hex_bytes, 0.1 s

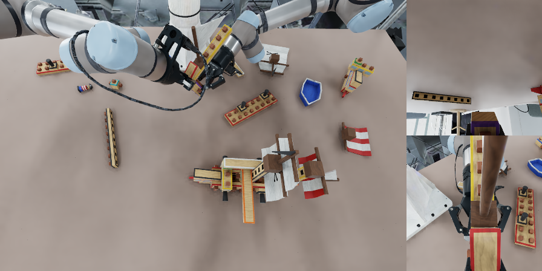R -28 481 424, 43 78 45, 73 -1 -68, 32. L 6 572 462, -60 47 -65, 74 0 -68, 32. Camera 704, 4 91 42, 100 -5 0

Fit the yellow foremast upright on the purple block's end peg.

801800809800800800FFD800800800800800800FFF
